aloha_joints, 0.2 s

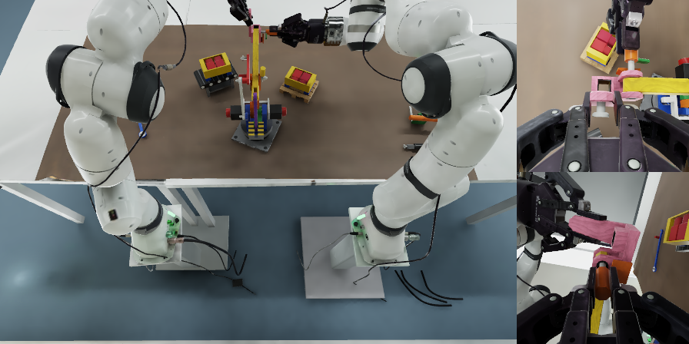R joints 17 8 -4 -120 101 101 -51, 534 -23 300, 0 100 2, 18 2 -98, 17. L joints -73 14 53 -89 -42 103 78, 566 58 321, -3 -48 -88, -100 -2 5, 27. Camera -294 6 982, 42 2 -91, 1 -100 -2
[-1.272, 0.248, 0.926, -1.548, -0.735, 1.790, 1.358, 0.30, 0.302, 0.144, -0.070, -2.095, 1.758, 1.756, -0.892, 0.19]

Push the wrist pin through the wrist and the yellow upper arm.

[-1.272, 0.248, 0.926, -1.548, -0.734, 1.791, 1.358, 0.00, 0.300, 0.144, -0.072, -2.101, 1.759, 1.753, -0.893, 0.00]
